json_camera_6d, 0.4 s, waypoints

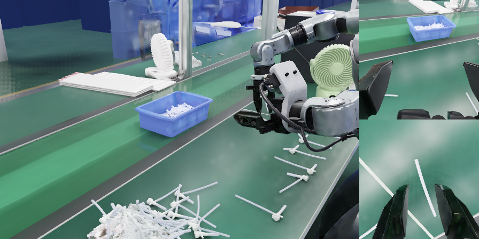R 251 -27 1070, 8 98 19, -96 13 -26, 29. L 147 -15 699, -50 -8 86, 85 -25 47, 82. Camera 420, 0 -92 -39
{"right": {"position": [0.251, -0.027, 1.070], "rotation": [0.276, 0.160, -0.948, -0.958, 0.130, -0.256], "gripper": 0.029}, "left": {"position": [0.147, -0.015, 0.699], "rotation": [-0.174, -0.966, -0.190, 0.848, -0.245, 0.471], "gripper": 0.082}}

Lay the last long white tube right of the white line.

{"right": {"position": [0.253, -0.010, 1.077], "rotation": [0.268, 0.163, -0.949, -0.960, 0.124, -0.250], "gripper": 0.026}, "left": {"position": [0.147, -0.016, 0.699], "rotation": [-0.173, -0.966, -0.190, 0.848, -0.244, 0.471], "gripper": 0.082}}
